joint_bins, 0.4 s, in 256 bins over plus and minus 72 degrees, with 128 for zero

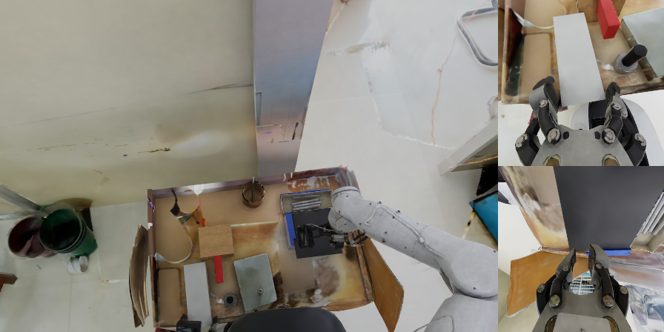R joints 16 -47 -38 -91 -15 -42 56, 385 -255 120, -14 0 -99, 99 2 -14, 23. L joints 111 -47 -32 -110 49 49 23, 189 180 28, 84 -8 -53, -9 -100 0, 86. Camera 185 26 1280, 38 -3 -93, -8 -100 0

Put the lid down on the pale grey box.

128 128 128 128 128 128 128 50 128 128 128 128 128 129 128 163
